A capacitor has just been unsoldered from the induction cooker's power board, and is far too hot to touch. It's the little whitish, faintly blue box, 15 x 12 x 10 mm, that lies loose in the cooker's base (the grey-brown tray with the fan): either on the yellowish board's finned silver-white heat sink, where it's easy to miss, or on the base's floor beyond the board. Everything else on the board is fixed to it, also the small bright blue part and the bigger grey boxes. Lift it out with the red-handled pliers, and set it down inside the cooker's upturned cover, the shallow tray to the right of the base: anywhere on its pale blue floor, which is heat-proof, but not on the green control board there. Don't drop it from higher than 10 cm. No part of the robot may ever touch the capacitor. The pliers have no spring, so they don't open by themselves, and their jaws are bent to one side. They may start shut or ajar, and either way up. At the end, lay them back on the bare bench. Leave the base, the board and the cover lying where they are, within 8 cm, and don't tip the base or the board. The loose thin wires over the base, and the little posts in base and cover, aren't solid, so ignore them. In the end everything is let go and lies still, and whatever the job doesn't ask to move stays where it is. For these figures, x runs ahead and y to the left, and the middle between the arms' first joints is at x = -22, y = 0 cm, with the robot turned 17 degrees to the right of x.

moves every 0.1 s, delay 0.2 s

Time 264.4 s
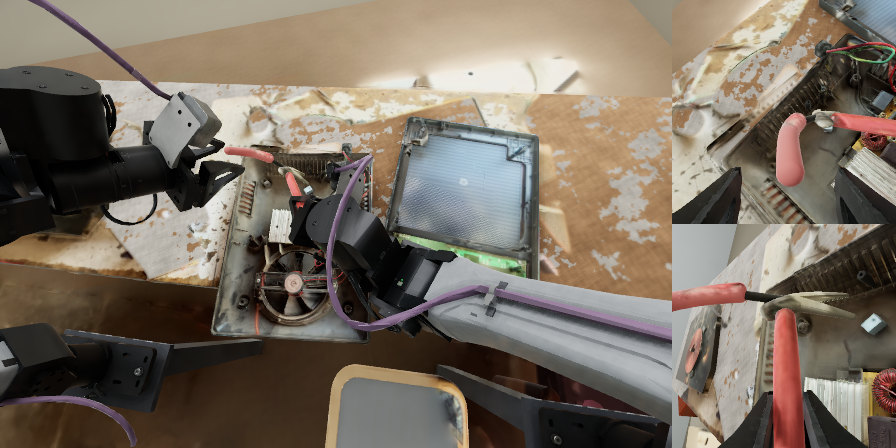C568 R478601301440542568563578508014 L458584312556561556562514423048

R501501501496500506490 L511496508507506491500
R501502501497500506490 L510496507507505492500
R501502501498499504490 L508495504506503494500
R501502501499499502490 L506494502505502495500
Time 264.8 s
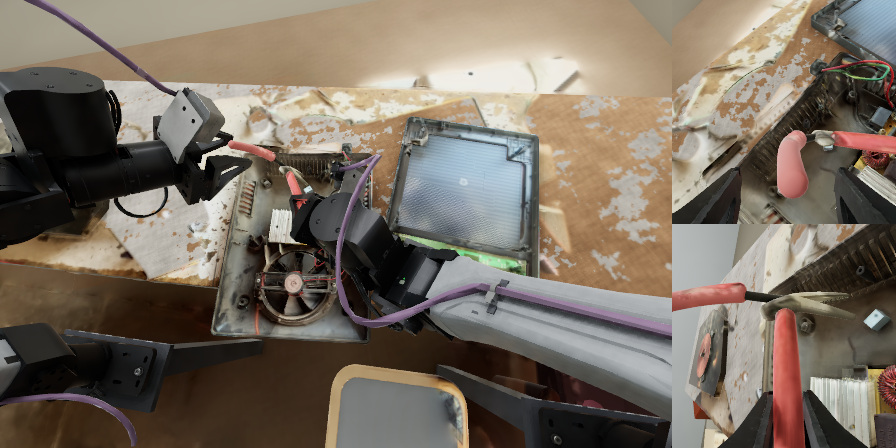C568 R478601301439541568558581503014 L461585315562556555559514420048

R500502500 L504494501504501496500
R500502500 L503496500503501497500
R500502500 L502497500503501497500
R501503500 L502498500503501497500
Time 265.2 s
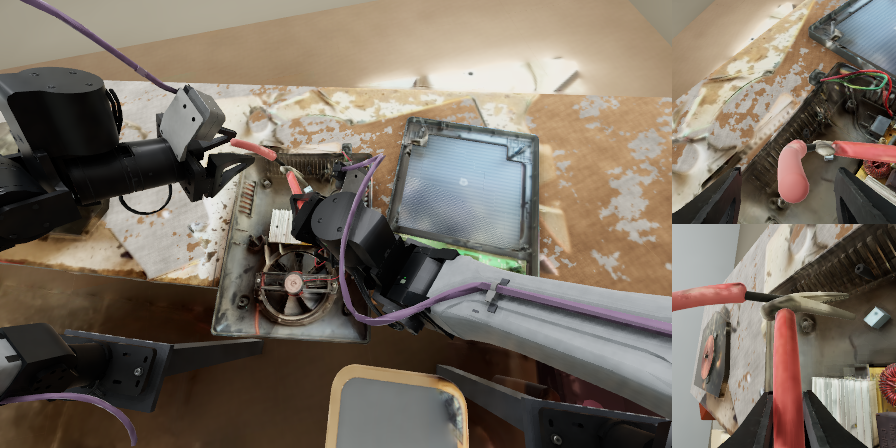C568 R479601301438541567556583502014 L462584316565553555558514419048

R501502500 L502498500502500498500
R500502500 L501497500
L501497500
hold
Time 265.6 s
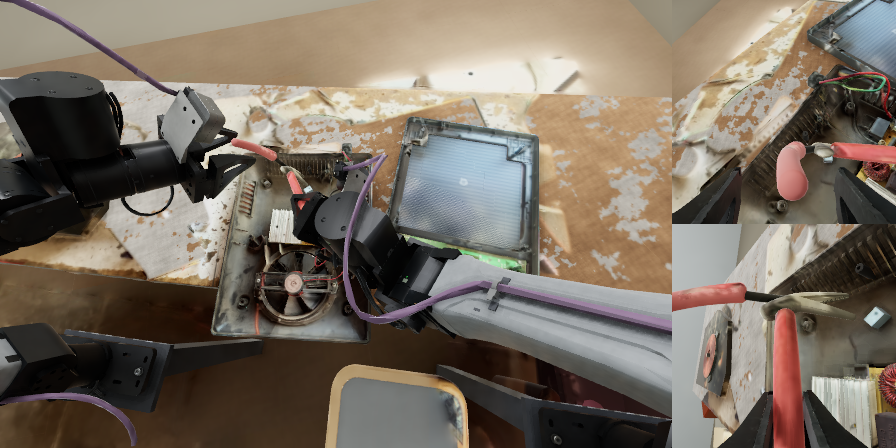C568 R479601301437540567556583502014 L462584316566551556557514419048

hold
hold
hold
R500504499501501500490 L502503502500501500500
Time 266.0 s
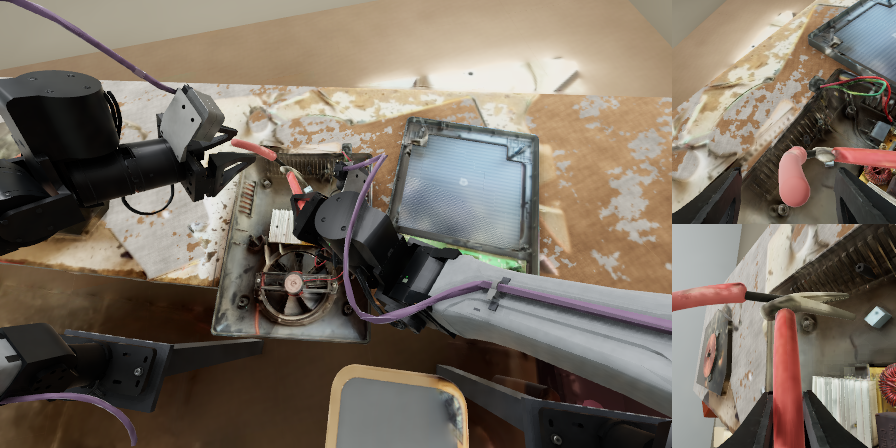C568 R479601301437540567556583503014 L462583316566550556557515419048

R500507499501502501490 L506506504500502500500
R501510498501504501490 L509509505500503500493
R502514498501505500490 L513512505500504500493
R502514499500505500490 L512508505500504499491
R501515498499503499490 L511504505501503499495
R500515497498502499490 L509500504501503499492
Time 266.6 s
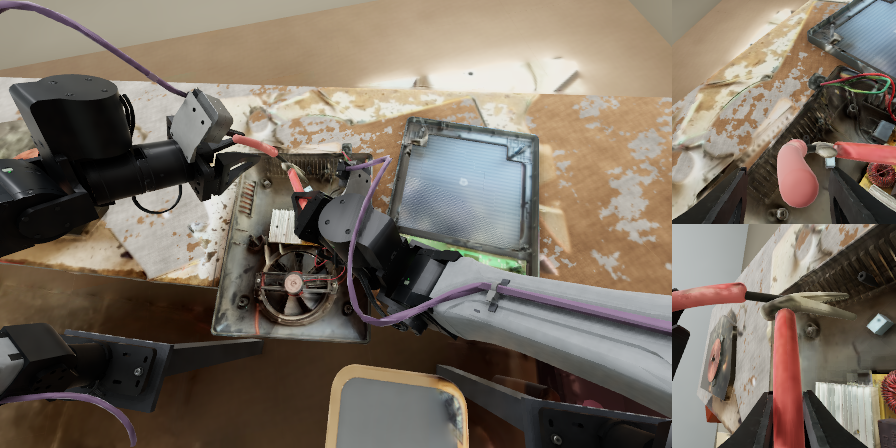C568 R479600302438537569554584504014 L464587317566551555557514419040

R500515497498502499490 L508498503501502499494
R500515497498502498490 L507497502501502499491
R500515497498502498490 L506496502501502499493
R500514497498501498490 L506496502
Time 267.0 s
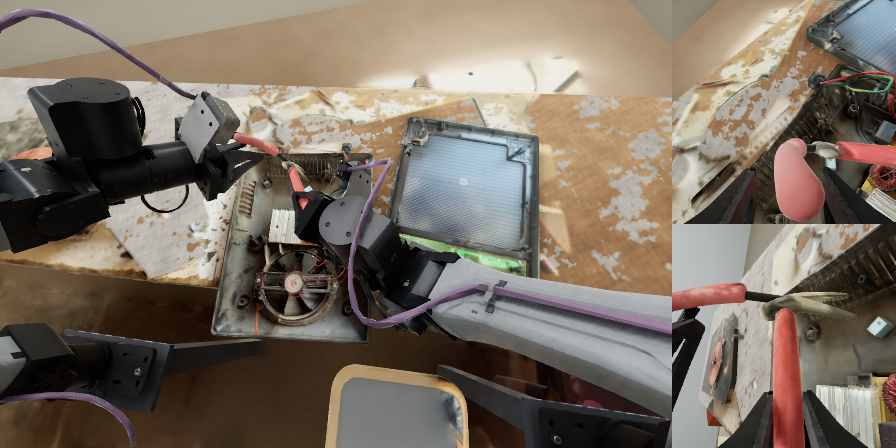C568 R480600302438536570553585504014 L465588318567551555556514418031

R500509498 L506497502
R500504499 L505496502
L504495501
L503496500501501500475
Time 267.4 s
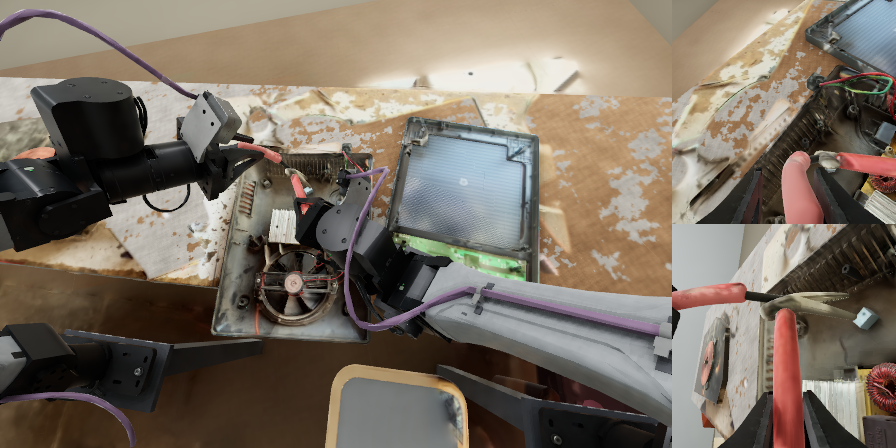C568 R480604301440538570555584502014 L465588318567550554556514418026

L501498500501501500475
L500499500500500500489
L500500500500500500489
L500500500500500500489
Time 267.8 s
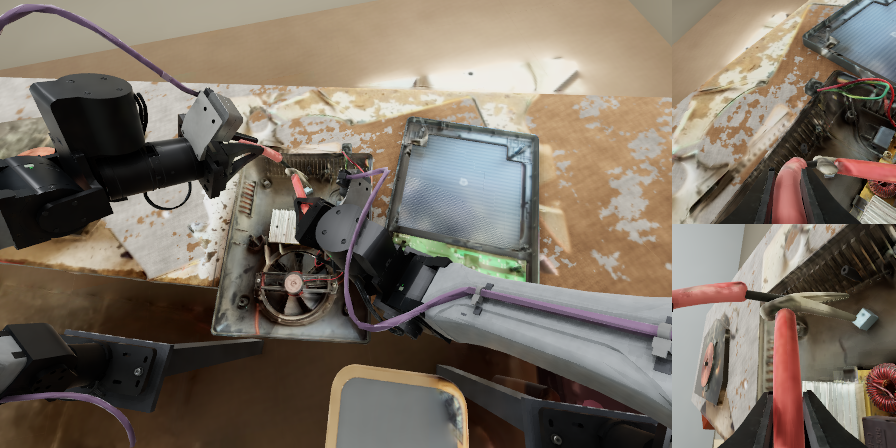C568 R480604301440538570555584501014 L466587318568550554555514418013

R500503500 L500503500
R500507500 L500507500
R500510500 L500510500
R500512499 L499512500
R500513499 L499513499
R499510498 L498511499
R499510498 L498511499
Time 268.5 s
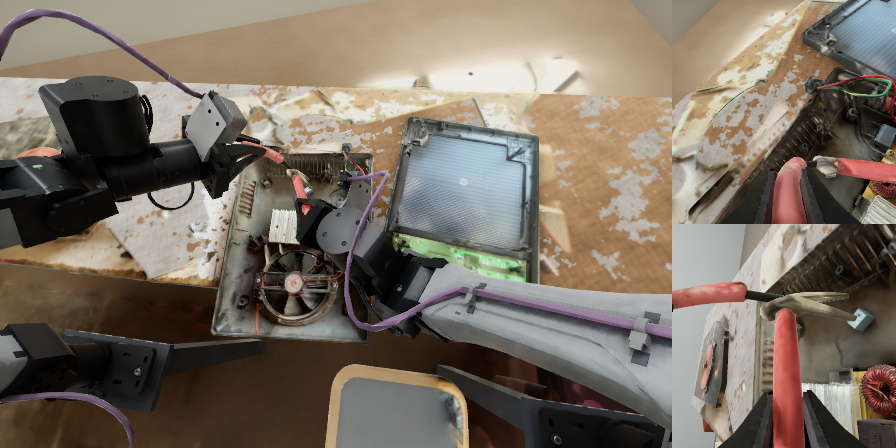C568 R480606302440537571554584501014 L467589319568550554554515417013

R500510498 L498512498
R500510498 L498511498
R500508498 L498509498
R500506498 L498506498
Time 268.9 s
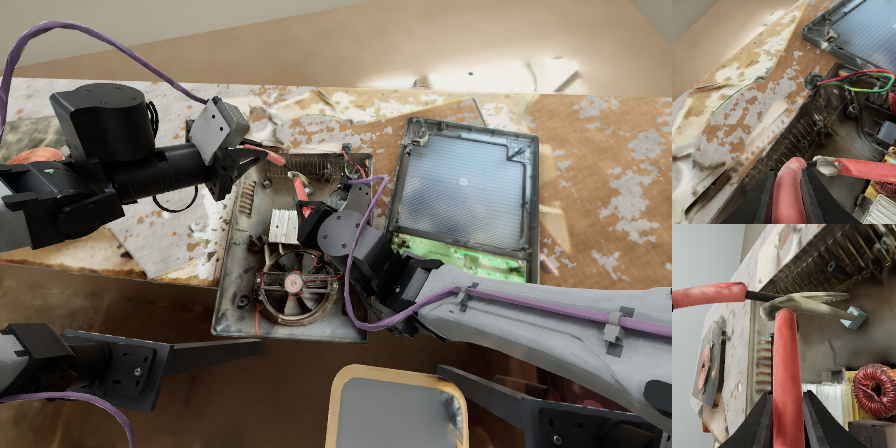C568 R480608302441537571554584501014 L467591319568550554554515417013

R499504498 L498505498
R499504498 L498505498
R499504498 L498505499
R500503498 L498504499
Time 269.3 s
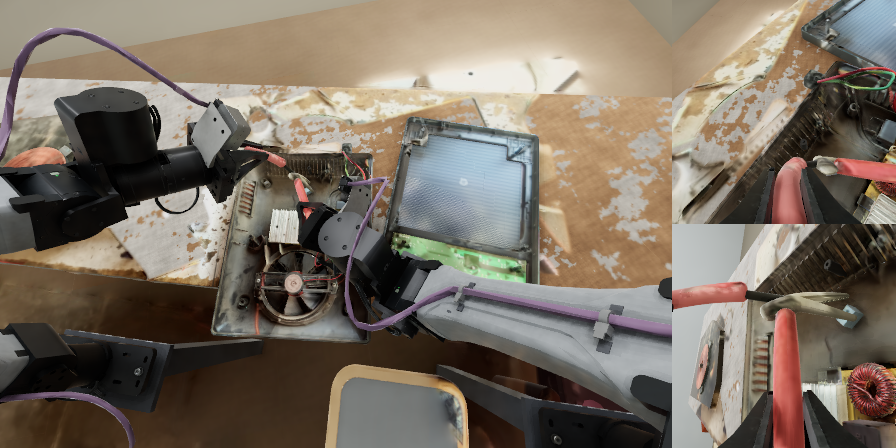C568 R480609302441537571554584501014 L467592319568550554554515417013

R500502499 L499503499
L499502500
hold
hold
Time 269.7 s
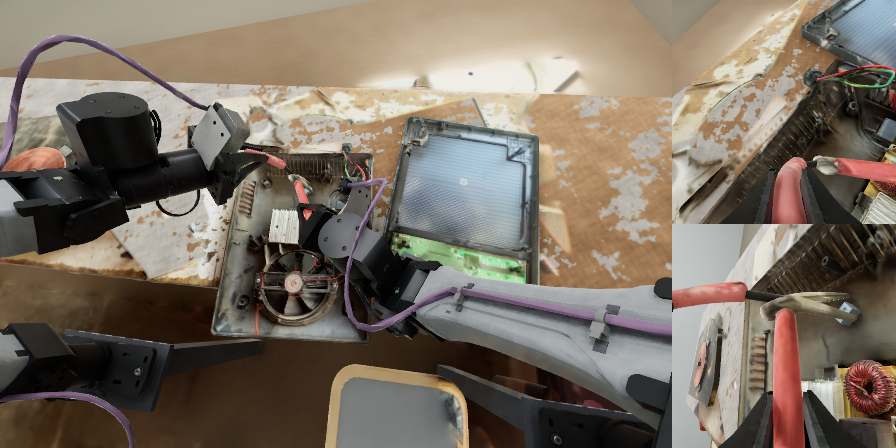C568 R480609301440538571555584501014 L466593318568549554555514417013

R498504497 L498504495502499502490
R497507495 L498506491505497503490
R497506495 L500505488509494506490
R497504496 L501502486512492508490
R498503497 L502502485513491510490
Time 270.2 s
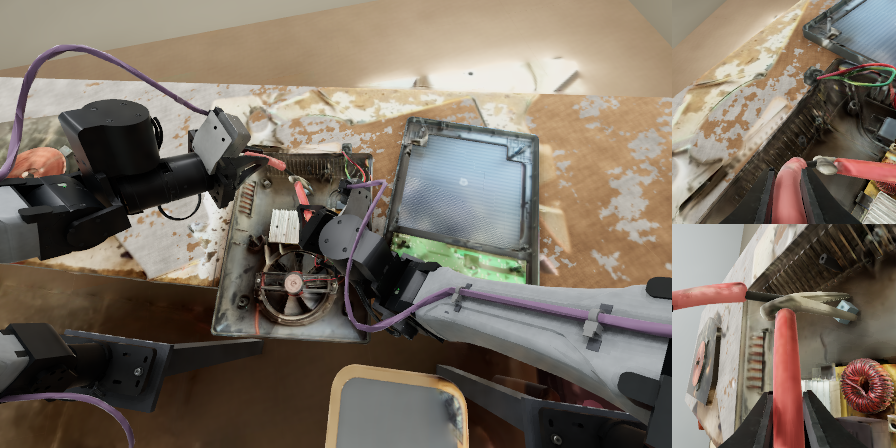C568 R480610301440538571555583502014 L467593317567548557556517419013

R498504496 L502503485514490510490
R498504496 L501503488512491509490
R497503496 L500503490509492508490
R497504497 L499503493507494507490
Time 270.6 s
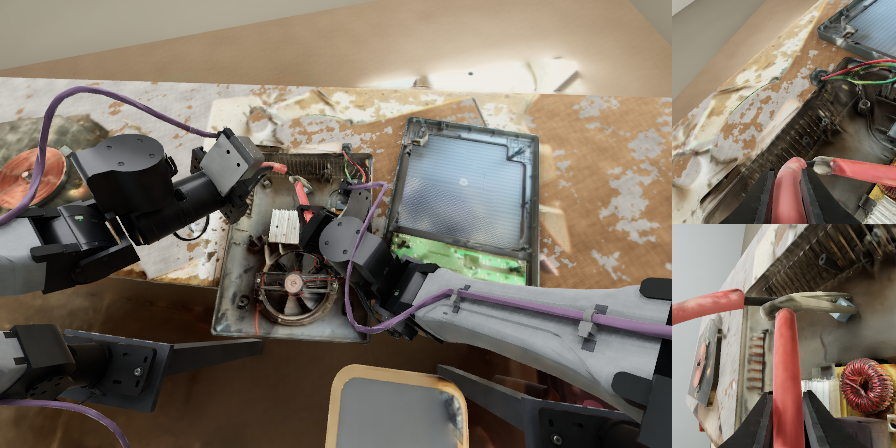C568 R480610301441537571555584502014 L468593314560544567560532426013

R498504498 L499504494506495507490
R498504497 L500504495504497505490
R498504497 L500504496503498505490
R499504497 L500504497502499504490
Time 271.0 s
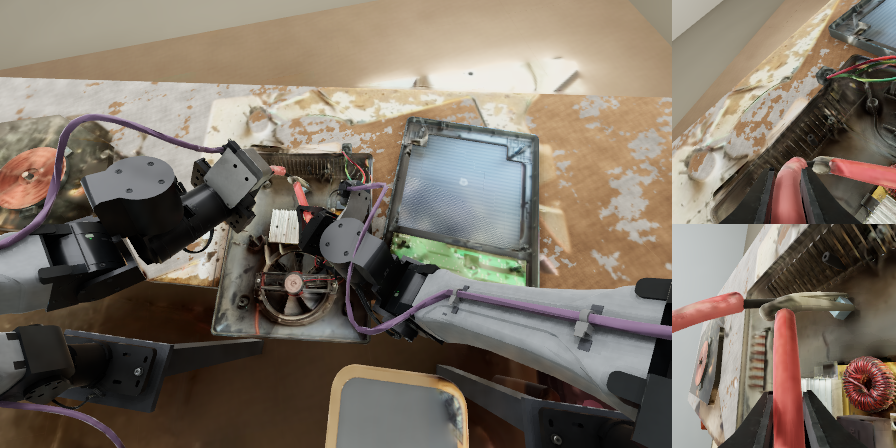C568 R479610301440536571554584503014 L469593311553540575563540433013

R499504498 L500504497502499504490
R499502498 L501503497502500504490
R499501498 L500501498502500504490
R499495498 L501495498502500504490
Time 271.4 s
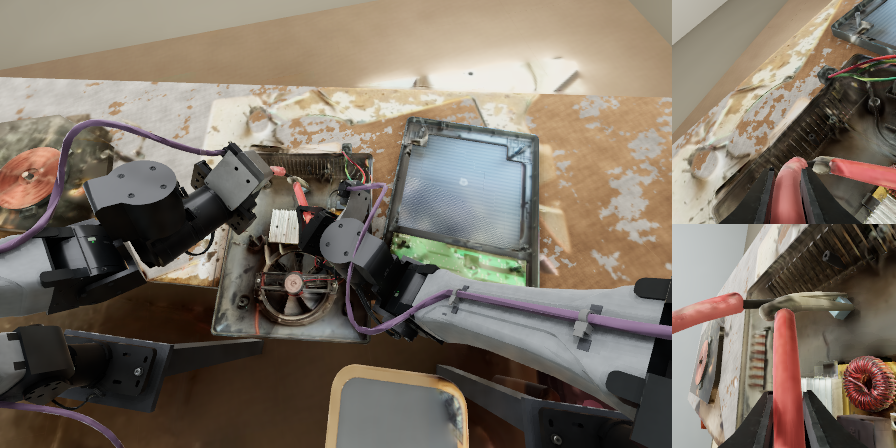C568 R479610301440536571554584503014 L469593311552540575564541434013

R499489498 L501490498502500504490
R499479498 L501479498502500504490
R499469498 L501469498502500504490
R499471499 L501471499502500504490
R499477500 L501477499503500503490
R499486501 L501486500503500503490
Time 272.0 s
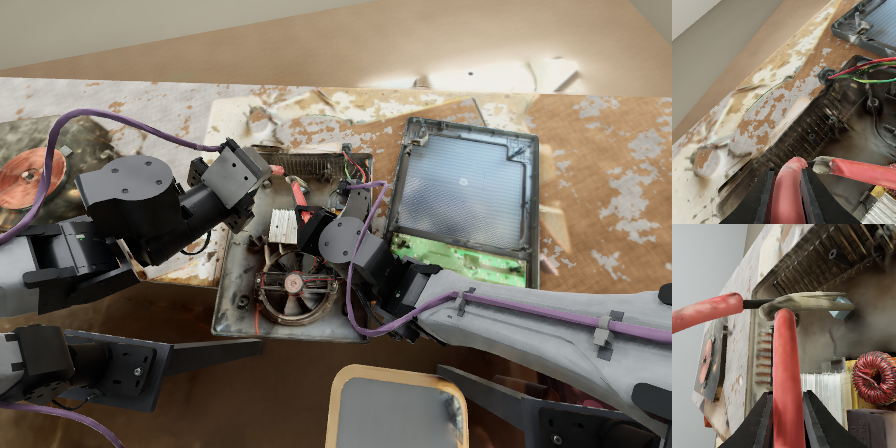C568 R479607300439537570553585502014 L469590310552541575563541434013

R499489501 L501489500503500503490
R499488501 L502488500504500503490
R499488501 L502488500504500503490
R500489501 L502488500504501502490
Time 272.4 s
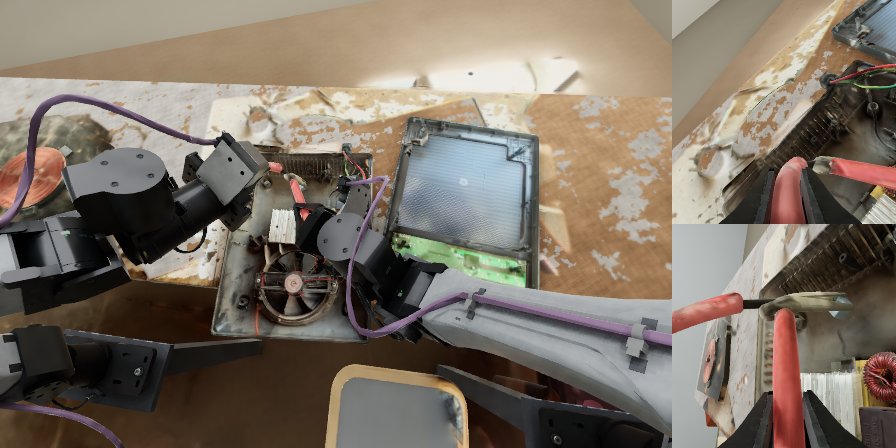C568 R479606300439537570553585502014 L469588310551542575563540434013

R500492501 L502491500504501502490
R500494501 L502493500504501502490
R500494501 L502493500504501502490
R500495501 L502494500503501502490
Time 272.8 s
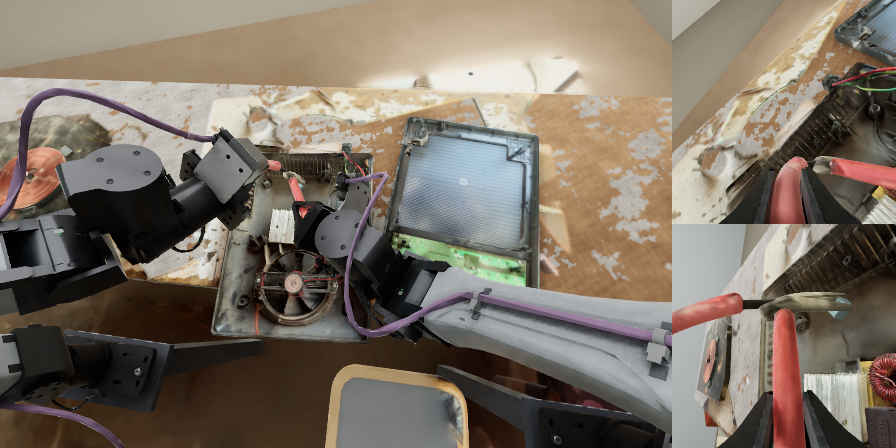C568 R479604300439538570554584502014 L468587310551542575564541435013

R500495501 L502494500503501502490
R500495501 L502494500503501502490
R500496500 L502495500503501502490
R500496500 L502495500503501502490
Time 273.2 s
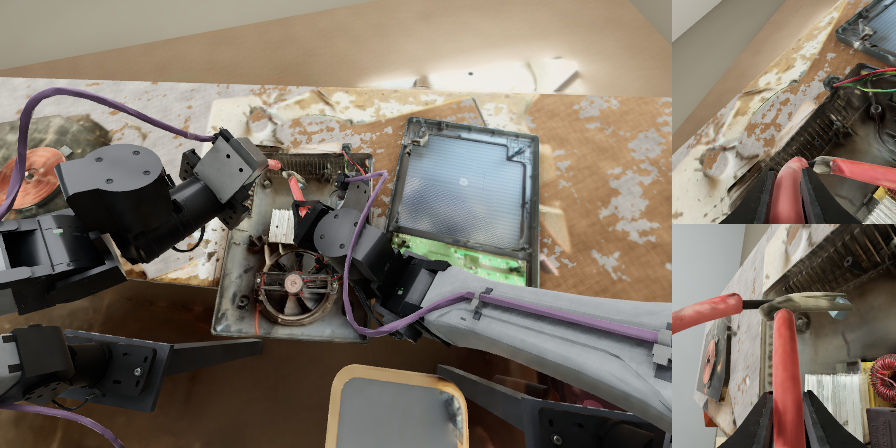C568 R479604300439538570554584502014 L468587310550542576564541435013

R505490501500502499490 L508489500503502502490
R511484501 L513483501503503502490
R520476501500504499490 L523475502503505501490
R527473501500505499490 L530472502502506501490
R535478500499506499490 L540478502502508501490
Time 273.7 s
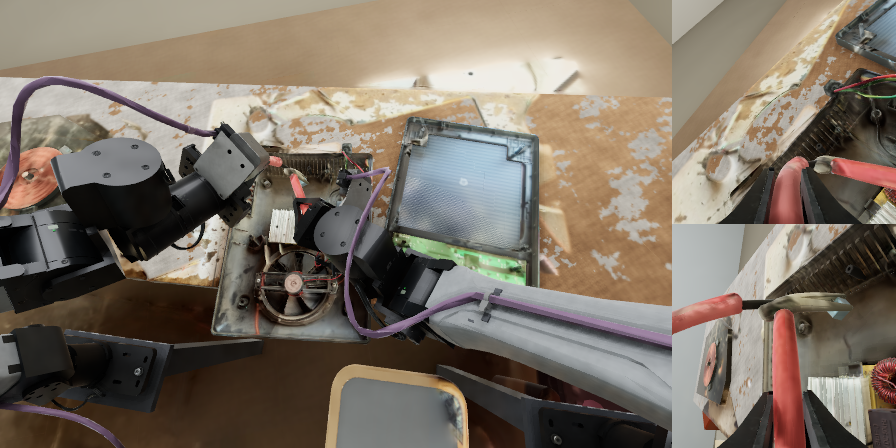C568 R480601301441538571555584501014 L470584311551541576563542435013

R540486499499506499490 L545486502501509501490
R530496498498504499490 L535497501500507501490
R531501498498505500490 L536502501499507501490
R533503499498505500490 L539505502499508501490
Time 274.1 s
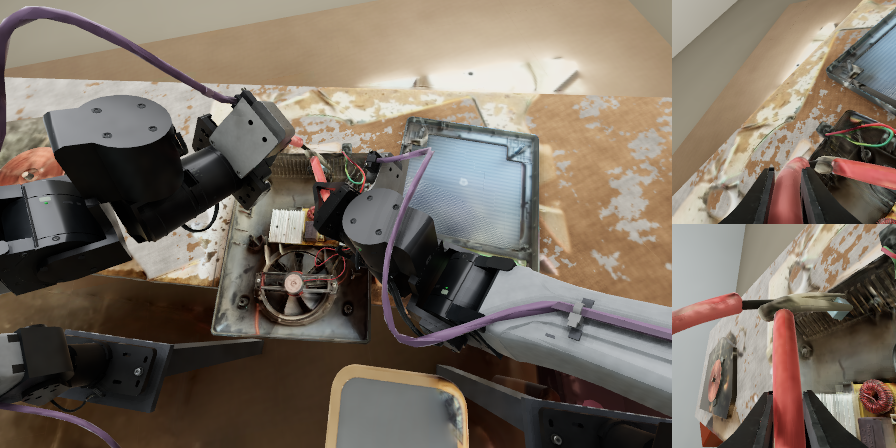C568 R491592302446537576556583499014 L481574312556539573559544432013

R533503499498505500490 L539505502500508501490
R534504499499505500490 L541506502500508501490
R535505499499505500490 L542507502501508501490
R534505499500505501490 L541508502501508501490
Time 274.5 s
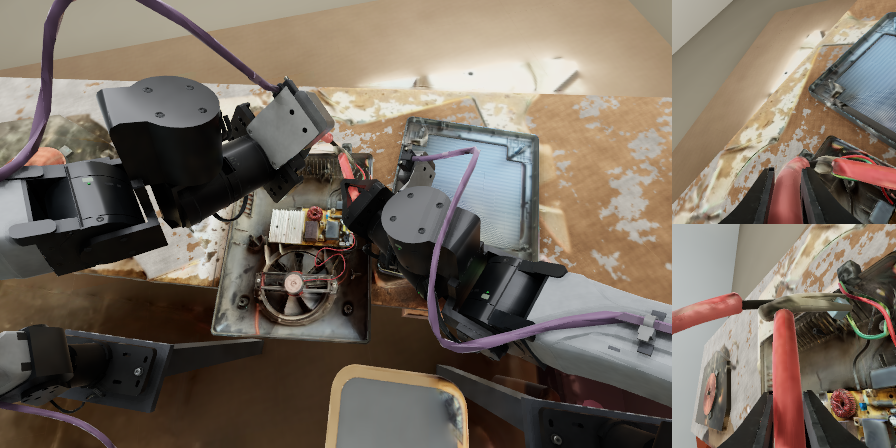C568 R501591302451538578556583494014 L492574313560539570555543428013

R535507499500505501490 L542510503501508501490
R536507500500506501490 L543511503501509501490
R532506500500505500490 L539511503501508501490
R533507500500505500490 L540512503501508501490
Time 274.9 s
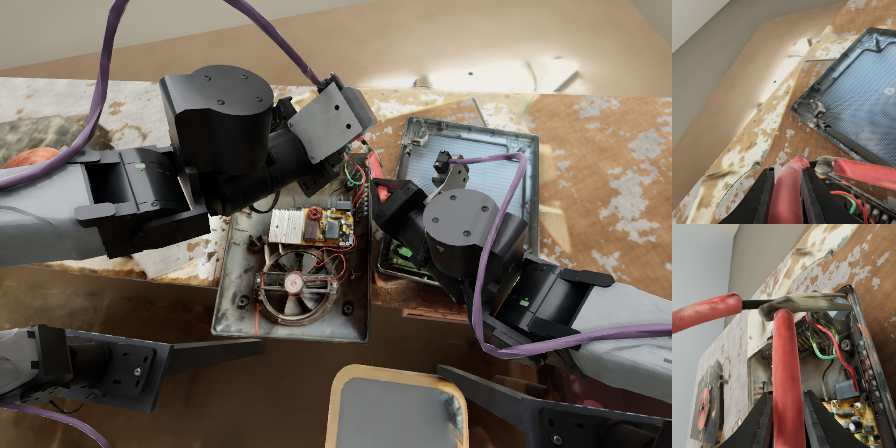C568 R513592302457539581556582490014 L504575314565540565550542424013

R534509500501505501490 L542514504502508501490
R530509500501504501490 L537514503502507501490
R530511500501504501490 L538517503501507501490
R531511501501504501490 L538518504502507501490
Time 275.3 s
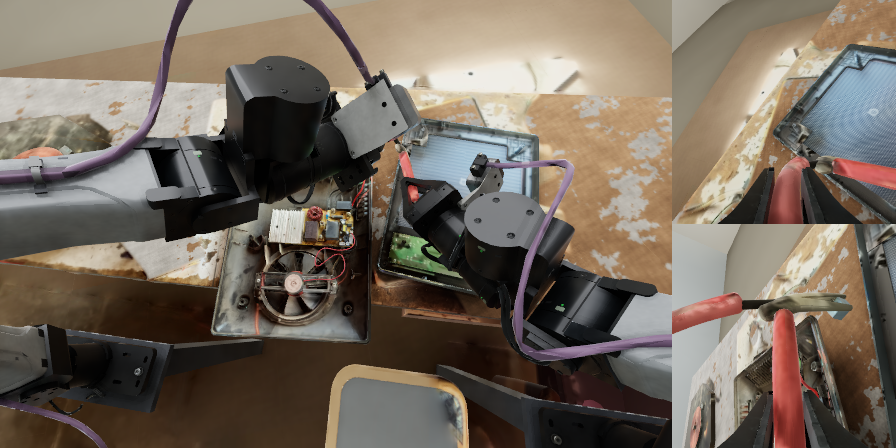C568 R524594303464539585555582486014 L517576316570539560544542421013

R527510500501503501490 L533516504502506501490
R526511500501503500490 L532519503501505501490
R524511500501502501490 L529518503501505501490
R525511500501502501490 L531519503501505501490
